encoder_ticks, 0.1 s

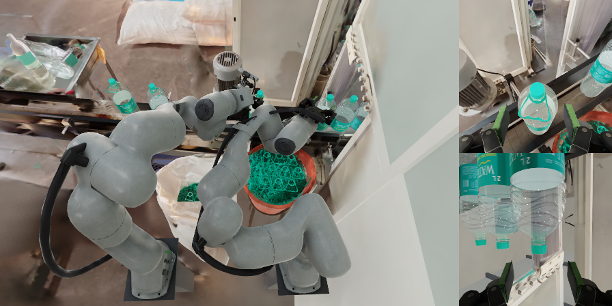R joints -78 -75 87 -147 128 174 133, 512 -426 364, 74 -62 -26, 65 76 1, 72. L joints -34 6 -2 -129 14 193 -11, 562 -140 375, 66 -54 -53, -64 -77 -1, 73. Camera -183 -24 1182, 50 -1 -86, -3 -100 -1
1160,1189,3042,376,3500,4033,3556,72,1666,2115,2027,580,2212,4239,1928,73

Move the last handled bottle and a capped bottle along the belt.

1053,1130,3058,430,3554,3969,3533,48,1628,2222,2060,675,2189,4256,1942,49
